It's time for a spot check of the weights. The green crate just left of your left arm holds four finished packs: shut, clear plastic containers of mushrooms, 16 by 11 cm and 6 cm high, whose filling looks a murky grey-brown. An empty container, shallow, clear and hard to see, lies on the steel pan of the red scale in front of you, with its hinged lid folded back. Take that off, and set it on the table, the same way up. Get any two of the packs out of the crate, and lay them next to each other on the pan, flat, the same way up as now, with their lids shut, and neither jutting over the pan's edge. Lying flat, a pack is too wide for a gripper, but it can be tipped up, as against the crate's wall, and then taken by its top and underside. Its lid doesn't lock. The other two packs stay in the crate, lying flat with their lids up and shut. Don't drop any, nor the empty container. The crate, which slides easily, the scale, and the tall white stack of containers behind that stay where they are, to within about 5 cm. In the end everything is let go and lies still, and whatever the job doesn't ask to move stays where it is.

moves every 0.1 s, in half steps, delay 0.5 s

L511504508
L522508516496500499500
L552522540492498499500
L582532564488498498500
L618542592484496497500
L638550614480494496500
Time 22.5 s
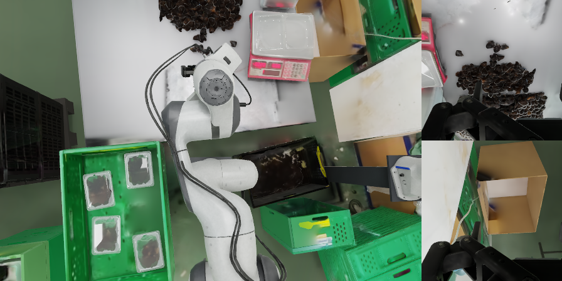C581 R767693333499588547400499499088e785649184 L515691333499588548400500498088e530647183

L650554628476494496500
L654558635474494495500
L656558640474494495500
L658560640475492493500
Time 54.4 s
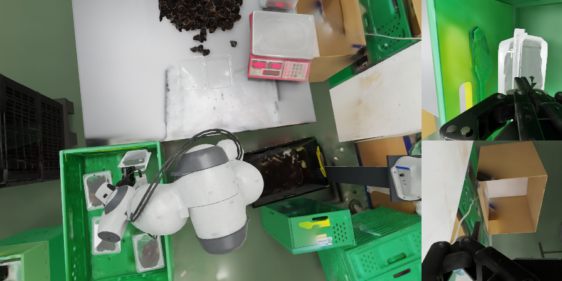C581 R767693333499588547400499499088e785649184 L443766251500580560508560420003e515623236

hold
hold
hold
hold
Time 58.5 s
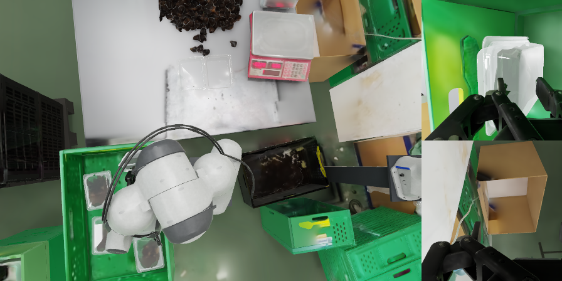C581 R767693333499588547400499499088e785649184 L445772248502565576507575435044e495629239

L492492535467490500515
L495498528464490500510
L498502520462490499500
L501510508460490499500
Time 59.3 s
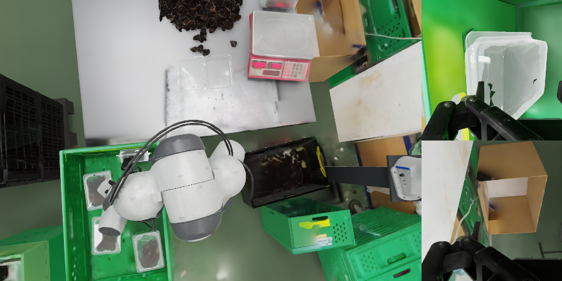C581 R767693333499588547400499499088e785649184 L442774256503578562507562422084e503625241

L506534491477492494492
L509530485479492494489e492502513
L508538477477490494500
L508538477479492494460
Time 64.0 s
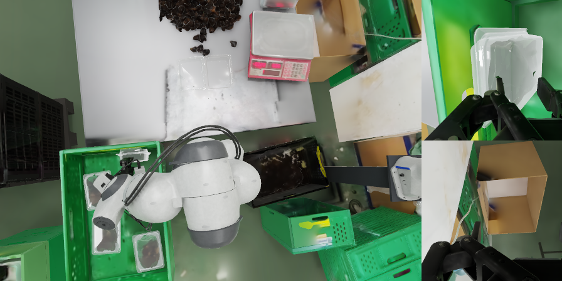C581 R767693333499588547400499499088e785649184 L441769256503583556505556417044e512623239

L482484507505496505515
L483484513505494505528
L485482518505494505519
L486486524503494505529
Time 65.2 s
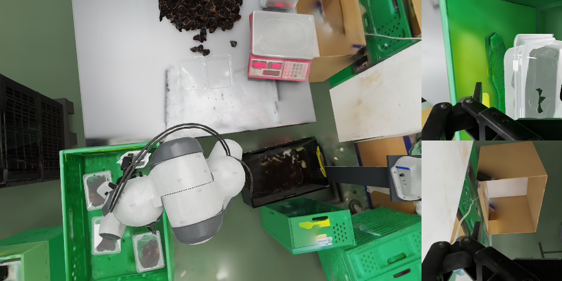C581 R767693333499588547400499499088e785649184 L443769260504568573502573432088e502626240

L497488506502494502500
L499490504
L500492502
L500496500
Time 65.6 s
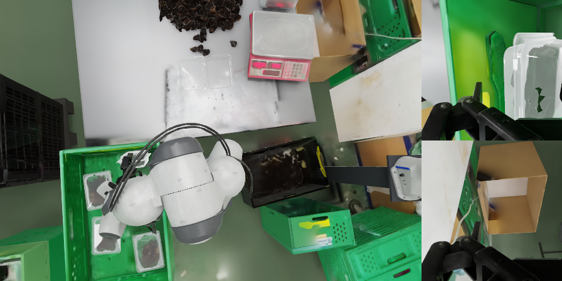C581 R767693333499588547400499499088e785649184 L442769260504568573502573432088e502626240

hold
hold
hold
hold
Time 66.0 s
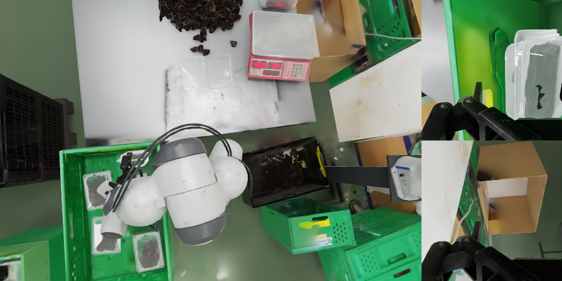C581 R767693333499588547400499499088e785649184 L442768260501568574503573432088e504625240

hold
hold
hold
hold
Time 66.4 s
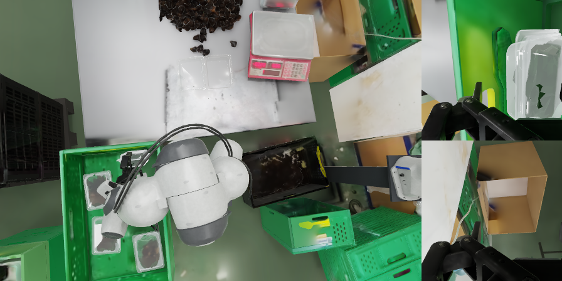C581 R767693333499588547400499499088e785649184 L442767261500568574503574432088e505625239

hold
L502508490494500499500
L501514482489498496500
L502522476483498495500
L505524472479498494500
L506526481473500493500
L508524491467502494500
L506522503463504493500
L506516509460504495500
L506512511464504496500
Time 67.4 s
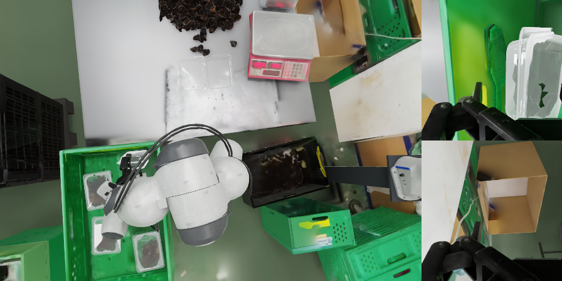C581 R767693333499588547400499499088e785649184 L441769258499571570506570429088e505625239

L506508509468504498500
L506506501478504500488
L507506493488504500488
L509506485494504501480
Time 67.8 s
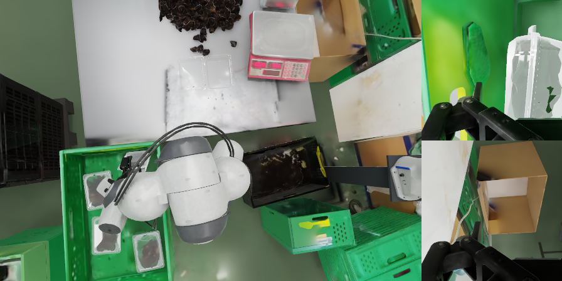C581 R767693333499588547400499499088e785649184 L441774255501581558510558419088e506624241

L507506481496504499490
L507506483496504499460
L507504485498504500460
L506504489498504500460
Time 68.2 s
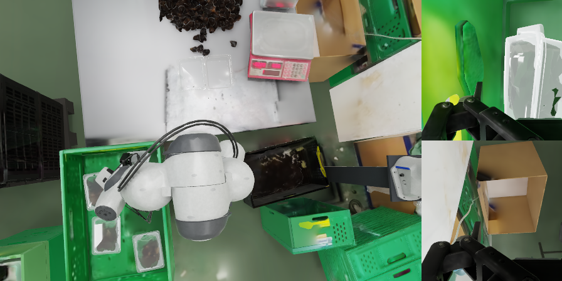C581 R767693333499588547400499499088e785649184 L441776256503589546511545411081e508624242

L506504489498506500460
L506504489498506500460
L506504489498506500460
L506504489
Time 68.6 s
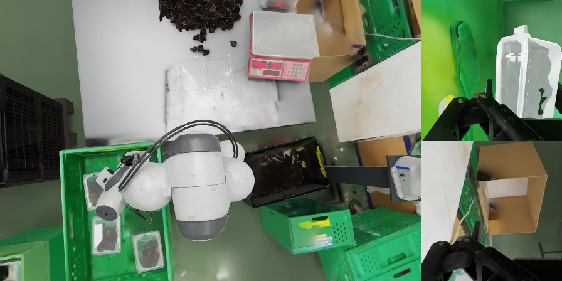C581 R767693333499588547400499499088e785649184 L441776255502589545511544411063e508624242

L506504491
L505504495
L505504497
L504504499
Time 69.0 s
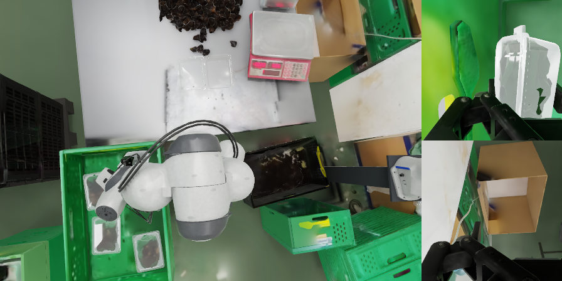C581 R767693333499588547400499499088e785649184 L441776254502589545511544411061e508624242

L504504499
L504504499
L504504499
L504504501
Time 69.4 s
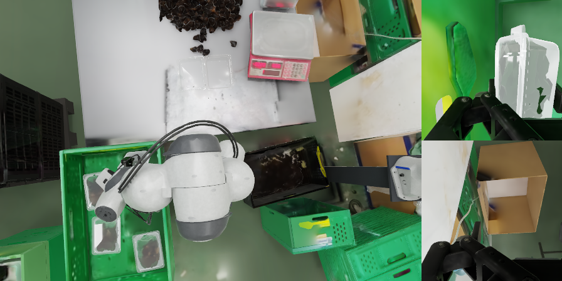C581 R767693333499588547400499499088e785649184 L442776253503590544510544410060e508624242

L504504501
L504504501
L504504501
L504504501
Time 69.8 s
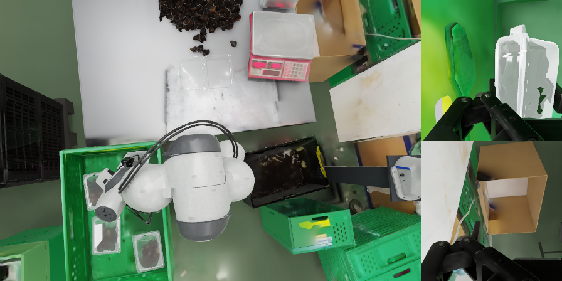C581 R767693333499588547400499499088e785649184 L442776253503590544509544410060e508624242

L504504501
L504504501
L504504501
L504504501
L503490496
L503478492
L501446484
L498414479
L486362487504492503490
L473314501507488505490
L465282512509488508490
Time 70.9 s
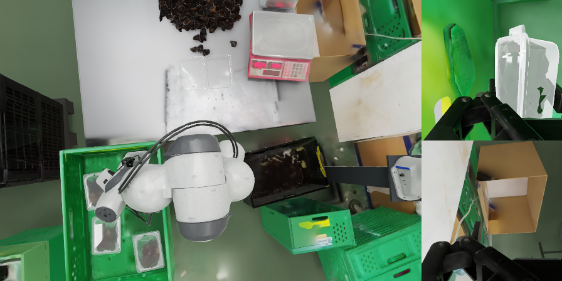C581 R767693333499588547400499499088e785649184 L442776253504590544508543410059e509624241

L461264515508488510490
L464268522506488509490
L469280527503488507490
L477308551501488506490
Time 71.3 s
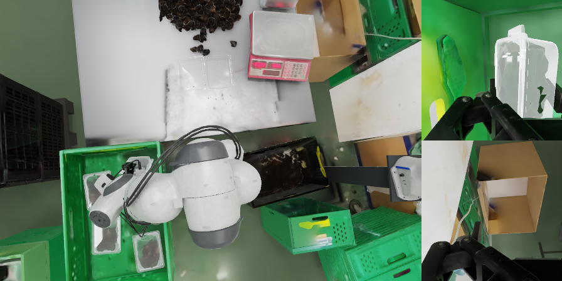C581 R767693333499588547400499499088e785649184 L444770247509591540506540408059e516623237

L483332570497490504490e588522483
L491368604495490503490e570520486
L497392631495488503490
L503422667495488503490
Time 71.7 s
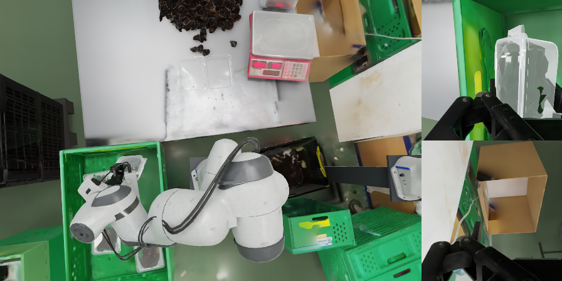C581 R767693333499588547400499499088e785649184 L441743247508590543507543410059e537622231

L508442690495486503490
L509458711495484505490
L509468719497484508490
L513474720499482508490
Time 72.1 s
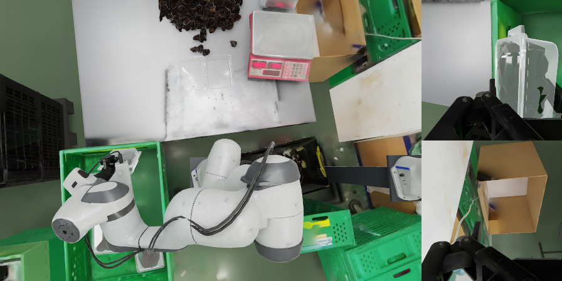C581 R767693333499588547400499499088e785649184 L439724255506591541508541409059e549624230

L514476716499482506490
L523476709501482506490
L528474704503484505490
L542468698505484505490e467492525
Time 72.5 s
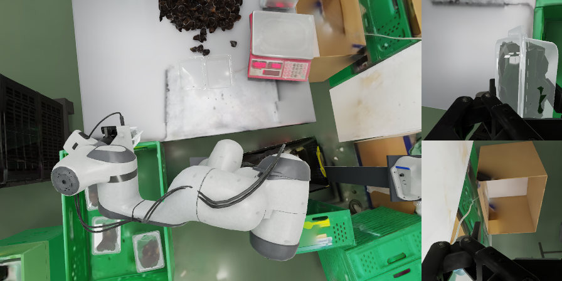C581 R767693333499588547400499499088e785649184 L442720279506594535510534407059e550624231

L553466692507484505490
L569464683507484505490
L582464675509486508490
L601464662511486508490
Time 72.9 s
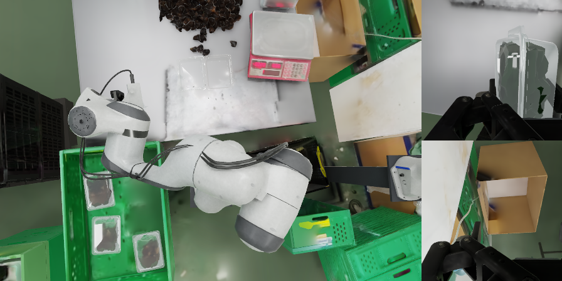C581 R767693333499588547400499499088e785649184 L447722306503596529512529405059e546623235

L612464654513486508490
L629462641515488509490
L643460631515488509490
L660460618517488507490
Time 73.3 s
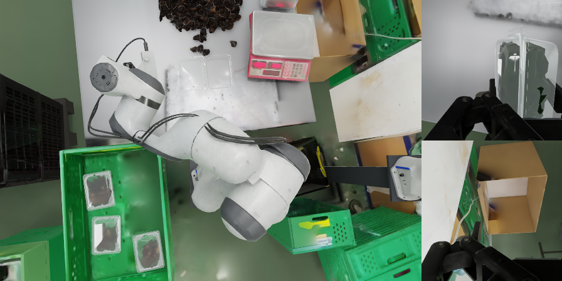C581 R767693333499588547400499499088e785649184 L456724330501596527515526405059e542622240

L674460606519488507490
L684458594521488510490
L692458585523488510490
L695460578523488510490e559518464
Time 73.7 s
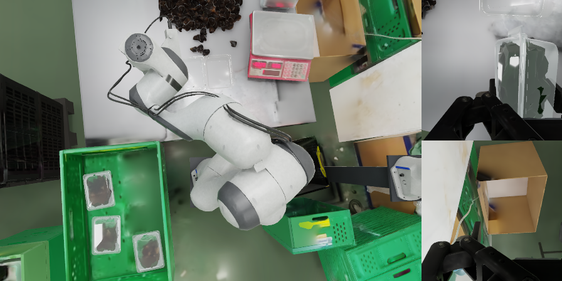C581 R767693333499588547400499499088e785649184 L473725348498596527515527405059e543622242

L696460574523488510490e556518471
L692462573523490510490
L690462575523492510490
L689462579527494507490
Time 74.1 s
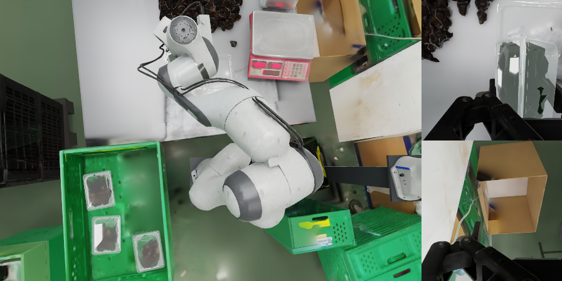C581 R767693333499588547400499499088e785649184 L498725362495596529515529405059e548623242

L689464581530494505490
L685470580532496502490
L683476578535498500490
L682480575537502498490
